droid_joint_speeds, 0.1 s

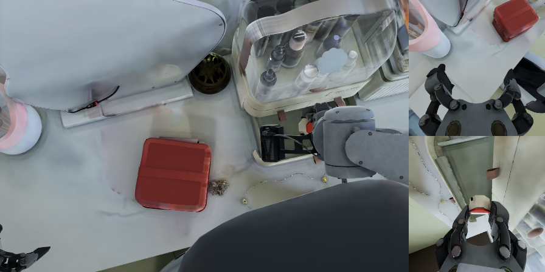R joints -53 -34 33 -126 -57 -19 87, 330 -228 106, 29 -9 -95, 94 -15 30, 44. L joints 32 14 10 -111 42 -23 18, 278 370 153, 51 -57 -64, -74 -67 0, 119. Camera 190 41 1022, 19 -5 -98, -25 -97 0

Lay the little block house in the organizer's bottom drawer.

[0.12, -0.25, -0.34, 0.44, -0.26, -0.30, -0.07, 1.00, 0.00, 0.00, 0.00, 0.00, 0.00, 0.00, 0.00, 0.00]
